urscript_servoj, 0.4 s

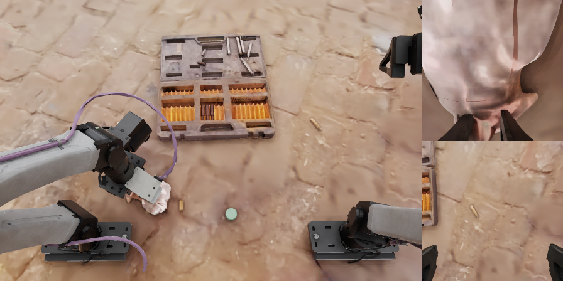R joints -13 74 91 -79 -6 -10, 274 -355 315, 47 0 -88, -2 -100 -1, 90. L joints -33 72 28 -46 0 83, 134 225 29, 1 0 -100, -90 44 -1, 20. Camera -88 24 737, 44 0 -90, 0 -100 0
servoj([-0.2310, 1.2983, 1.5883, -1.3837, -0.1089, -0.1807]) # right
rq_move(0) # right
servoj([-0.5707, 1.2620, 0.4899, -0.7955, -0.0081, 1.4543]) # left
rq_move(198) # left

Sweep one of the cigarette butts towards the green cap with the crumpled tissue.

servoj([-0.5851, 1.2675, 0.4932, -0.7993, -0.0059, 1.4393]) # left
rq_move(229) # left
